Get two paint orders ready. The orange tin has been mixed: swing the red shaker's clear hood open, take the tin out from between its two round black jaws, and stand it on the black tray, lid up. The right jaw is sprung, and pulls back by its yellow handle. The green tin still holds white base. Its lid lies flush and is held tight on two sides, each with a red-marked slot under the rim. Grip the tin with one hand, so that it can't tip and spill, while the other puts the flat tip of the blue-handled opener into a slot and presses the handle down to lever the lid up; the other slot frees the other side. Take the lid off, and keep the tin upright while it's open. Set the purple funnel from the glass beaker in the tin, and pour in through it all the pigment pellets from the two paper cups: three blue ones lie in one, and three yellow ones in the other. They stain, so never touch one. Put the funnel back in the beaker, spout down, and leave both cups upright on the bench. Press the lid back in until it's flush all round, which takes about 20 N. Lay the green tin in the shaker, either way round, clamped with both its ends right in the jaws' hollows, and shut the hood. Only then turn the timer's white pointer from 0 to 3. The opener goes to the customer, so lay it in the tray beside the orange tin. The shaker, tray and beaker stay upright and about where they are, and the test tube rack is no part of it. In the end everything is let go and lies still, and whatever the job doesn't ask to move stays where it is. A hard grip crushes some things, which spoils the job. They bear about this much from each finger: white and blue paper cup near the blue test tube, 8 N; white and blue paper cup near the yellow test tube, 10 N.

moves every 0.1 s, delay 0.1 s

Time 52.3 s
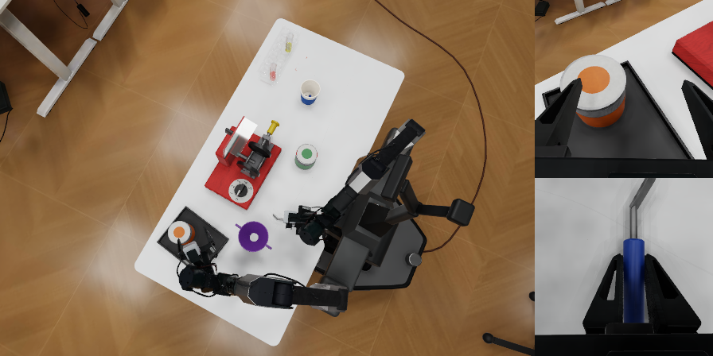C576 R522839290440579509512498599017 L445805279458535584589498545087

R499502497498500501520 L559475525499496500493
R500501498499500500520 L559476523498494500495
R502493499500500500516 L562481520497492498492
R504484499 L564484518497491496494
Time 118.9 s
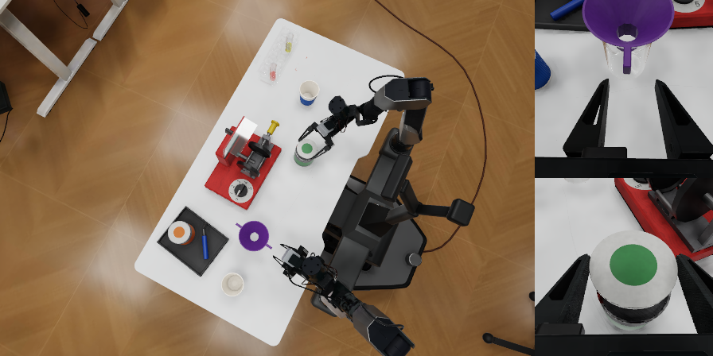C576 R538810351427538443438497578073 L514804263427550547554501584042

R500512502 L546499560501520505518
R500513502 L545506566500523504511
R501512502 L536514567499523502515
R501511502 L527517563500521501510
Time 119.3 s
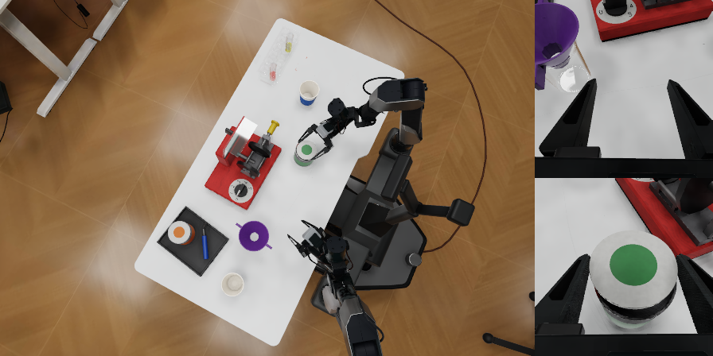C576 R538814351427537443438497578073 L530803287439543566574503567067

R501510501 L523520562501519500513
R501509501 L522522561501517500509
R500505501500500499514 L522523561502515500513
R501504501500500499507 L522521563505514501509
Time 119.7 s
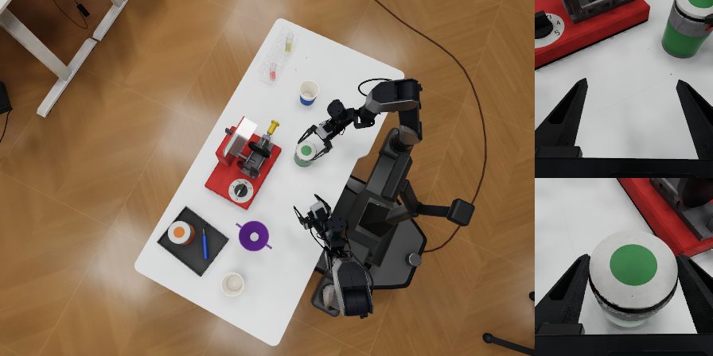C576 R538817351427537443438497578076 L538810311456540580588502547083

R501503501500500499518 L521522560505513501511
R501503501500500499513 L520522557504512500507
R501502501500500499509 L510522547503507500500
R500502501 L501522537502503500500
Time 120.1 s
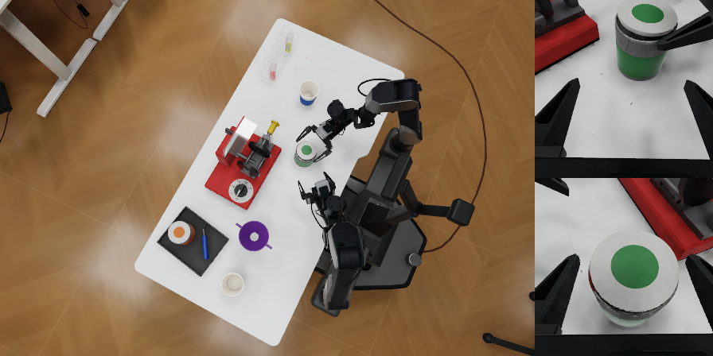C576 R538817351427538443438497578094 L544817330468535588594500534094

L499515520
L499506508
L500499502
L500498501
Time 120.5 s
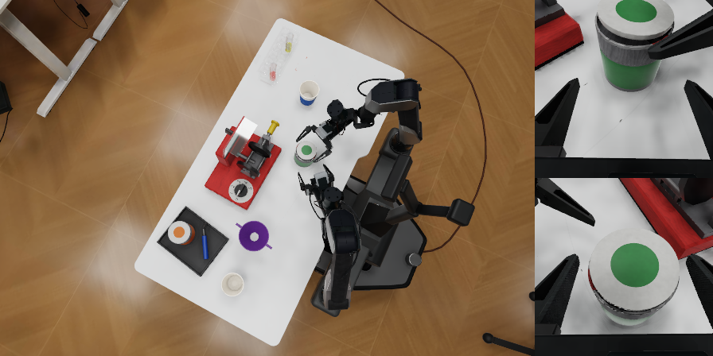C576 R538817351427538443438498578094 L545822337470535589595499532094

L500498501
hold
R500488500
R500477500
R499474501503499498481 L497504511
R499481501507498494481 L494508522
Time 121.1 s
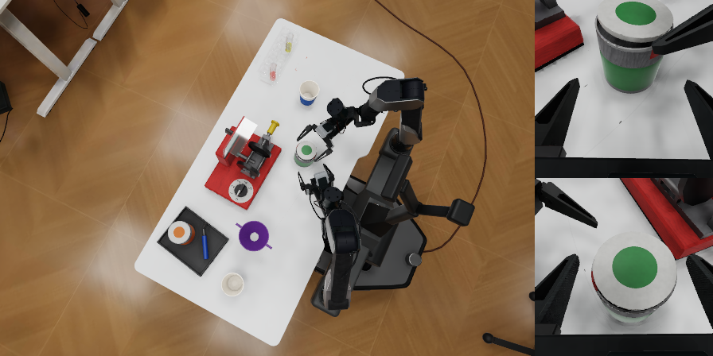C576 R538814351429541443437499578090 L544822338470534589595499532094

R499487500509498491466 L491513527
R499487499509498491476 L490514527
R499487499509497490465 L491513526
R499488498509496490476 L492512525
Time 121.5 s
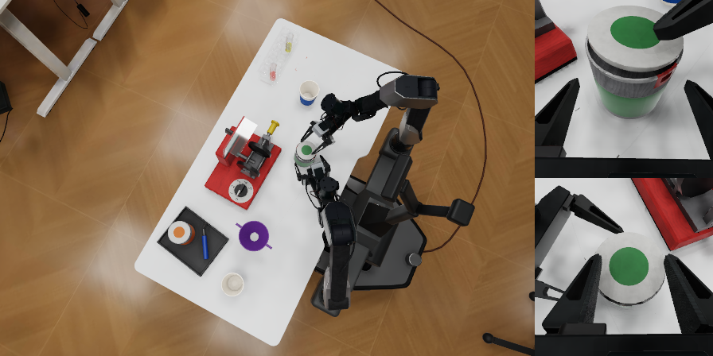C576 R539811353439560448435500576043 L541826349470533589595499532094

R498489498508497490466 L494509518
R498491498508497490477 L496507512
R498498498507497493479 L498504505499500501492
R498504498505498495491 L500503502499500501492
